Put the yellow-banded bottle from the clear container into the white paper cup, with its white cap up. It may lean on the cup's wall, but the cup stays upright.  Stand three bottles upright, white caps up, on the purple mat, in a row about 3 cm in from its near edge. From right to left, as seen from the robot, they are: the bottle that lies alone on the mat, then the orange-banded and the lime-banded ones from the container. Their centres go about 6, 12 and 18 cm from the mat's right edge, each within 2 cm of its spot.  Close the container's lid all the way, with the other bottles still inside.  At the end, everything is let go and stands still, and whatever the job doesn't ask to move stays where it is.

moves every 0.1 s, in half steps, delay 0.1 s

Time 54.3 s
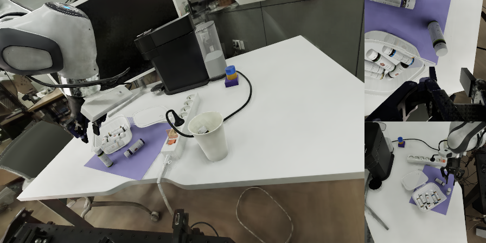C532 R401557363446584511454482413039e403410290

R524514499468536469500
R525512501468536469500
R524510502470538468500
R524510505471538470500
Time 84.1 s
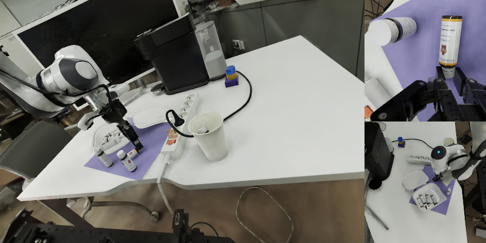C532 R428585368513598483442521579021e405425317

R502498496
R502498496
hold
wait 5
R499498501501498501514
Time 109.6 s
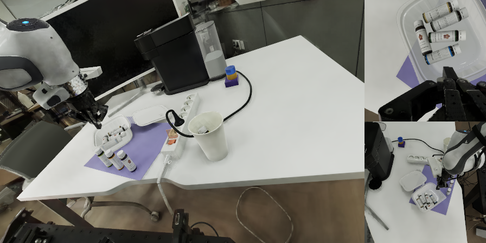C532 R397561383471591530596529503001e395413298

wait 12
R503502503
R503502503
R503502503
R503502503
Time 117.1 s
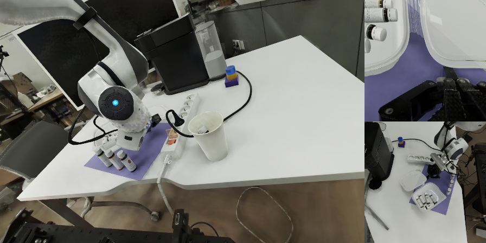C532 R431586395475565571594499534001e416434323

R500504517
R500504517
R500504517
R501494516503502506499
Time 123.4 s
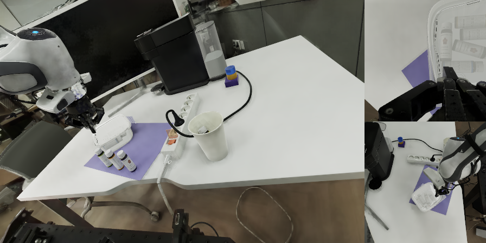C532 R387565386465590526590525537001e394416304

R500552506503502494499
R506554506503502494499
R506554506503500494499
R504540504503500494499
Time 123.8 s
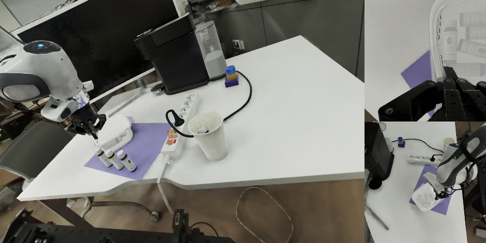C532 R385572386465590525590525536001e393419309

R504526504503500494499
R504524502502500493499
R504524499502500493499
R504494499502500493499
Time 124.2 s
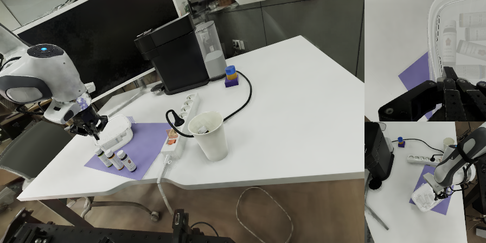C532 R385573387465590526590524536001e393420311

R506466497500500494499
R504432496500500494514
R504400496500502494506
R503360489502502496530
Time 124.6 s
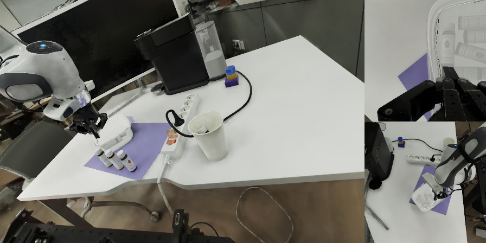C532 R386570389466591525590523537008e393419309

R498334480503502497521
R492336472503502500540
R490350466503504500530
R490400463501504501521
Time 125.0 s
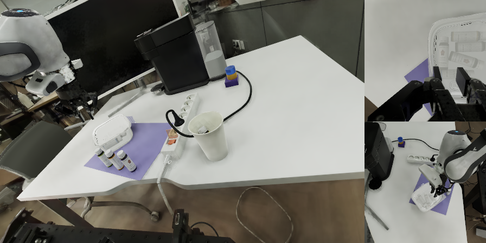C532 R387551391468591526590521537033e393412295

R490442466501502501512
R494476470
R494494476
R495496480
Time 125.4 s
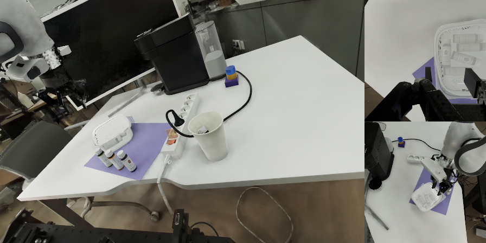C532 R386541389467591527590522537050e394408284

R493494484
R495492489
R496490493
R497492497
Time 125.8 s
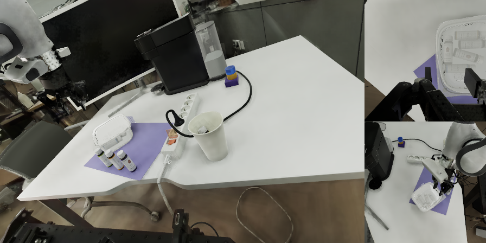C532 R386541387467591526590522537050e394408283

R499494499
hold
hold
R503504503
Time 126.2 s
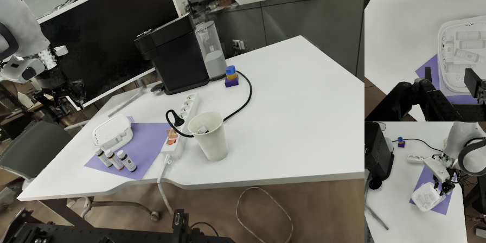C532 R385540386467591527590522537050e394408281

R503504503
R503504503
R503504503
R500504503
R500504503
R500504503
R500504503
R500504503
R500504503
R500504503
R501502504
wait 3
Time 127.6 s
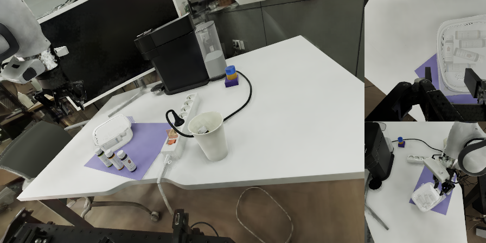C532 R386541386468591527591522536050e394408281

hold
hold
hold
hold
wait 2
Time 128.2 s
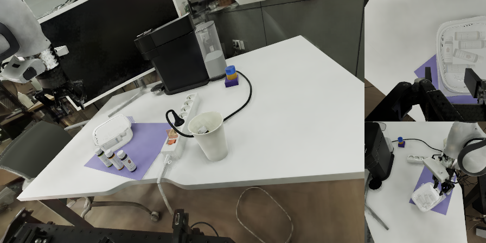C532 R386540387468591527591521537050e394408282

hold
hold
hold
hold
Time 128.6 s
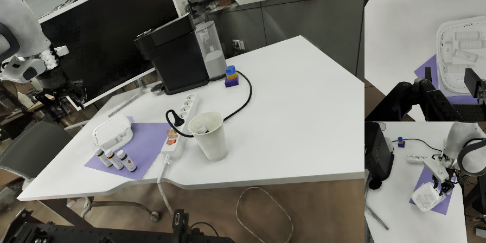C532 R386541387468591527591521537050e394408282

hold
hold
hold
hold
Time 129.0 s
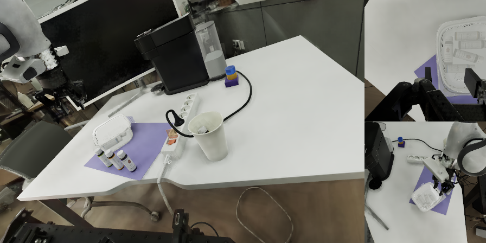C532 R386541387468591527591521537050e394408282

done
